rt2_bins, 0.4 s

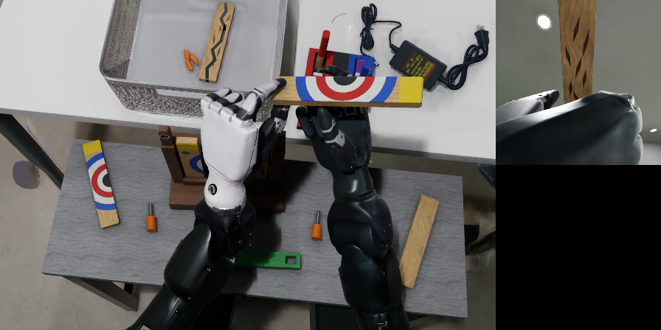R 464 -15 311, 3 29 96, 100 -10 -1, 47, tips -29 79 169, -31 144 178, -32 98 117, -51 101 113, -69 103 108. L 476 30 300, 77 -59 25, 4 43 90, 11, tips -12 103 166, -14 137 176, 0 104 118, 20 108 119, 38 109 119. Camera 150 50 875, 36 3 -93, 8 -100 0

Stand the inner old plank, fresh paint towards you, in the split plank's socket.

0 127 129 129 128 128 128 255 128 132 127 128 124 127 128 128 128 128 128 128 128 128 128 128 128 128 128 128 128 255 128 128 128 128 128 128 128 128 128 128 128 128 128 128 128
